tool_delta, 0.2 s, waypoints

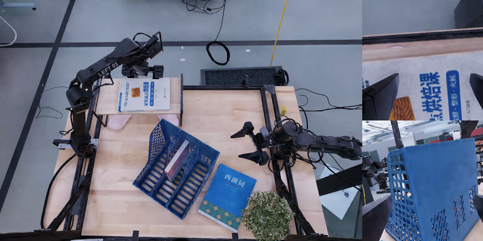R 188 824 272, -97 -9 -21, -23 19 96, 80. L -190 833 613, -1 96 27, 100 3 -7, 69. Camera 1041, -3 91 42, 100 3 0

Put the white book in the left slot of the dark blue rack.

R500500500500500500500 L527463524501493493501
